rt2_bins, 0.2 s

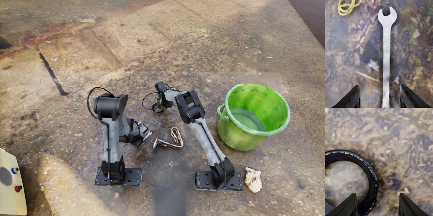R 506 34 42, 32 7 -94, 18 -98 -1, 43. L 250 181 43, 33 -24 -91, -60 -80 -1, 41. Camera -163 9 1042, 54 3 -84, 4 -100 -1

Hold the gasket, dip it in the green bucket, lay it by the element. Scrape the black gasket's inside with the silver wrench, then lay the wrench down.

0 128 128 127 128 128 128 145 129 128 128 128 128 128 151
